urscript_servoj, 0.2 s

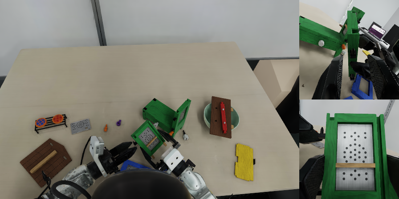R joints -12 -27 28 -4 12 -18 10, 307 -22 104, 71 69 13, 65 -72 26, 72. L joints -21 61 -46 -16 -82 -13 -20, 281 40 121, 56 -82 6, -72 -46 52, 31. Camera 19 2 671, 63 -3 -78, -2 -100 2
servoj([-0.2150, -0.4797, 0.4894, -0.0718, 0.2107, -0.3164, 0.1780]) # right
rq_move(31) # right
servoj([-0.3676, 1.0690, -0.7970, -0.2722, -1.4299, -0.2230, -0.3553]) # left
rq_move(157) # left

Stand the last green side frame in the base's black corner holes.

rq_move(158) # right
servoj([-0.4114, 1.0258, -0.8141, -0.2385, -1.4192, -0.1938, -0.3324]) # left
rq_move(162) # left
